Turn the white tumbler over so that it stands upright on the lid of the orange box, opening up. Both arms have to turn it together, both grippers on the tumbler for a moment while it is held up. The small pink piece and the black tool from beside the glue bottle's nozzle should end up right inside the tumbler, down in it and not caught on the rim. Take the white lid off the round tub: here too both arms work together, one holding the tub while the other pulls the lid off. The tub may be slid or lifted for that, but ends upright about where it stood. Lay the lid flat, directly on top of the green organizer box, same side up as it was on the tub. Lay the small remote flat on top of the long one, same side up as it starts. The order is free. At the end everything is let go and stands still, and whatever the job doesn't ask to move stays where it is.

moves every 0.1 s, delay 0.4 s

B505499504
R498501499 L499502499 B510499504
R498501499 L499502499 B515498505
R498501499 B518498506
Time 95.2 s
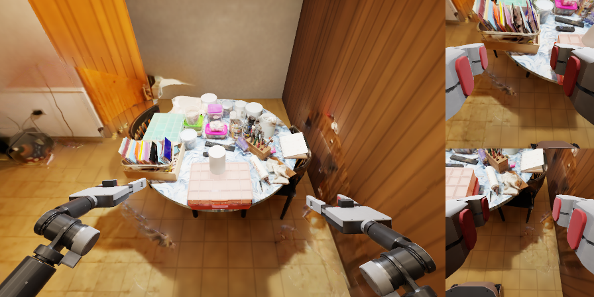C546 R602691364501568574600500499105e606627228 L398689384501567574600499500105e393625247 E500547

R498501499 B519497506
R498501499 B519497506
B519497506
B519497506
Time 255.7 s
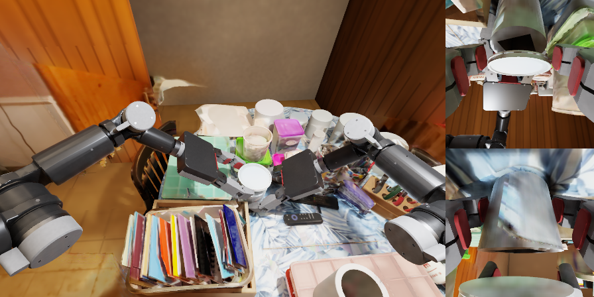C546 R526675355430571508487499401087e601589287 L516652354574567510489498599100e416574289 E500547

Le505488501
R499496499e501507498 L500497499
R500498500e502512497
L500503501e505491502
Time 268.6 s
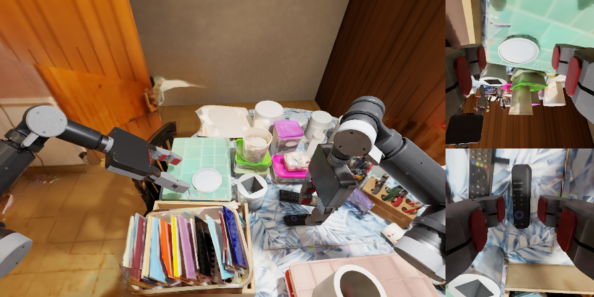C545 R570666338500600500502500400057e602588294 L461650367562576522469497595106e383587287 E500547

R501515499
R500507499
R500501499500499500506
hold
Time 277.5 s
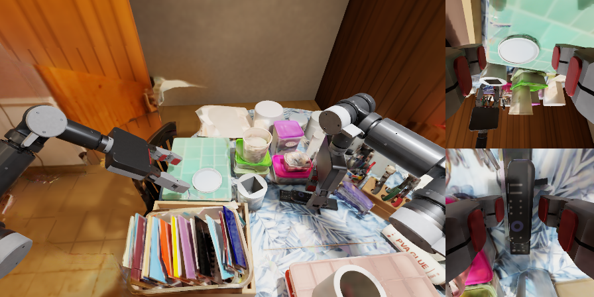C545 R581675358501600501476501403059e598575299 L461650367562576522469497595106e383587287 E500547

R500468484501500500528
R501471480501500500521
R501480483500500500506e500509496
R500487488e496507497
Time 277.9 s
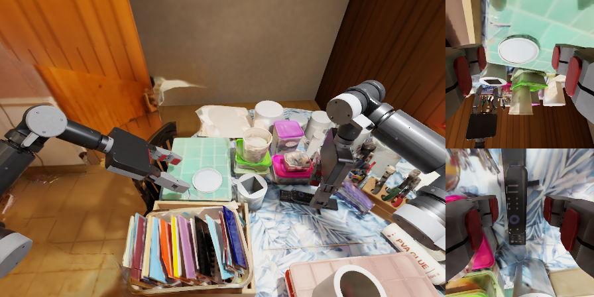C545 R581664355501600500476501403083e600575299 L461650367562576522469497595106e383587287 E500547

R498493494
R499498499
hold
hold
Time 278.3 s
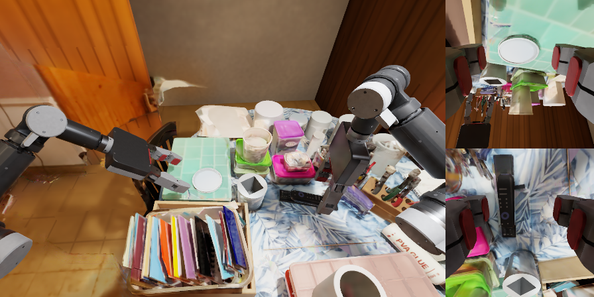C545 R582653347501600501476501403106e603578298 L461650367562576522469497595106e383587287 E500547

hold
hold
hold
hold
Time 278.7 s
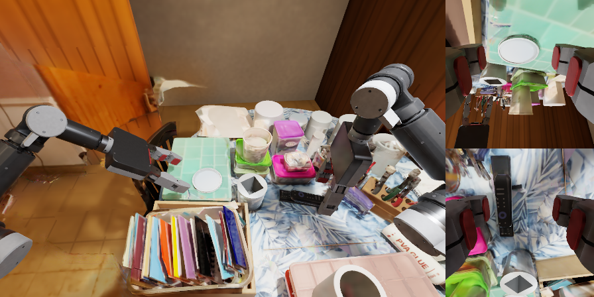C545 R581652346501600501476501403106e603578298 L461650367562576522469497595106e383587287 E500547

hold
hold
hold
hold
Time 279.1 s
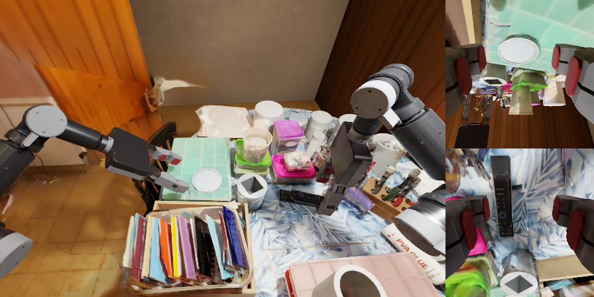C545 R581652346501600501476501403106e603578298 L461650367562576522469497595106e383587287 E500547

hold
hold
hold
hold
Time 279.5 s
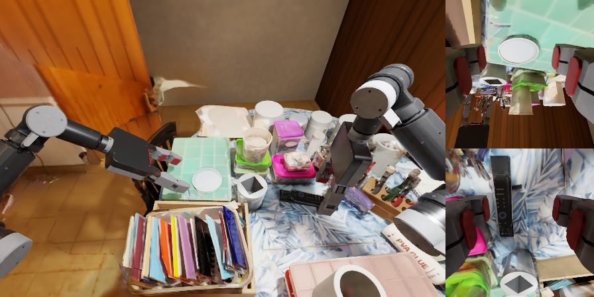C545 R581652346501600501476501403106e603578298 L461650367562576522469497595106e383587287 E500547

done
